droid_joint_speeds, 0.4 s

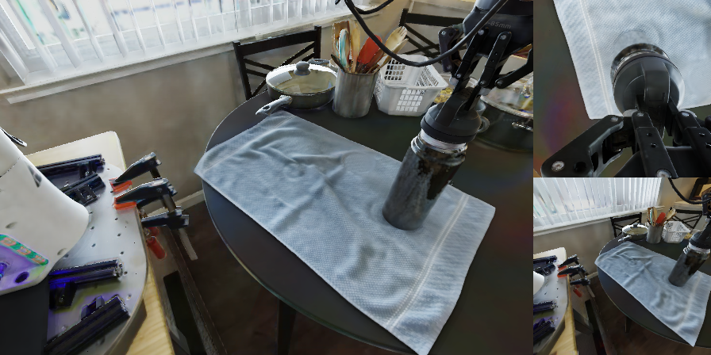R joints -5 30 -17 -96 11 126 -31, 643 -223 289, 2 0 -100, -10 100 0, 20. Camera 215 -395 483, 33 64 -69, 87 -49 -4

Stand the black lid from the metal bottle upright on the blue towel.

[0.17, -0.66, -0.04, -0.92, -0.19, 0.29, 0.15, 1.00]
